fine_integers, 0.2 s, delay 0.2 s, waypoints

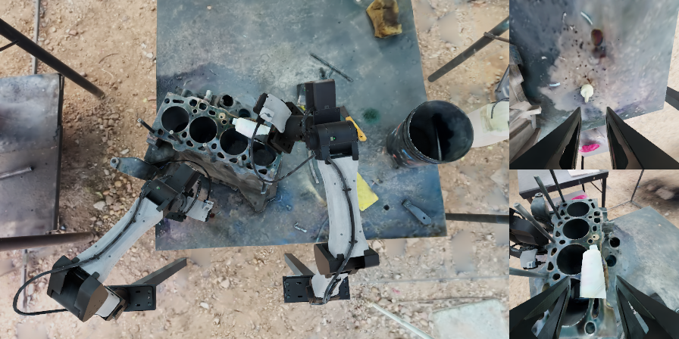R 450 -156 300, 30 69 -65, 91 -42 -2, 63. L 285 99 58, -3 3 -100, -94 33 4, 35. Camera 226 -127 981, 17 -1 -99, -5 -100 0
45036,-15572,29957,-21079,-13379,-9474,6273,28450,9918,5829,18227,-25559,-692,3530

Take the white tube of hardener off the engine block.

45022,-15574,30030,-21192,-13305,-9398,6170,29389,9320,6289,18180,-25698,-230,3506
